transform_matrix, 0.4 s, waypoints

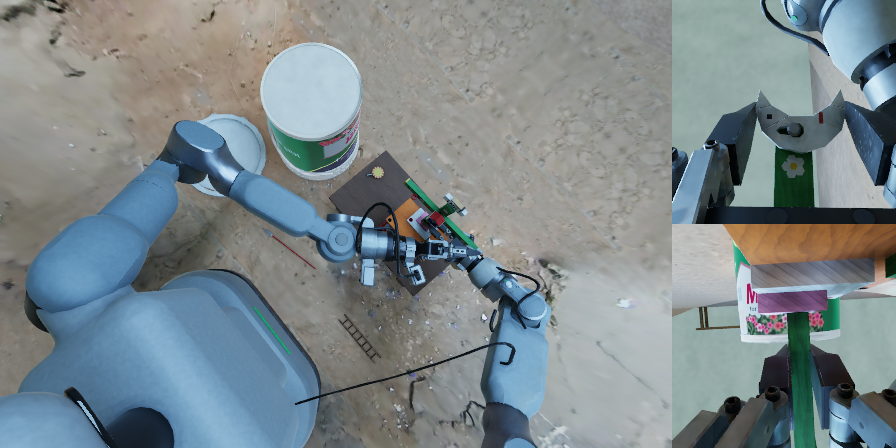R 541 -45 328, -2 96 -27, -100 -2 0, 12. L 527 -153 443, 71 -71 -2, -2 1 -100, 55. Camera 274 3 1205, 9 11 -99, 77 -64 0
right matrix: 0.009 -1.000 -0.022 0.541 -0.267 -0.023 0.963 -0.045 -0.964 -0.003 -0.267 0.328; gripper: 0.012
left matrix: -0.707 -0.018 0.707 0.527 -0.708 0.014 -0.706 -0.153 0.002 -1.000 -0.022 0.443; gripper: 0.055

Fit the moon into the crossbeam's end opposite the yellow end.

right matrix: 0.009 -1.000 -0.020 0.541 -0.268 -0.022 0.963 -0.045 -0.963 -0.004 -0.268 0.328; gripper: 0.004
left matrix: -0.706 -0.019 0.708 0.527 -0.709 0.015 -0.705 -0.153 0.003 -1.000 -0.024 0.442; gripper: 0.014
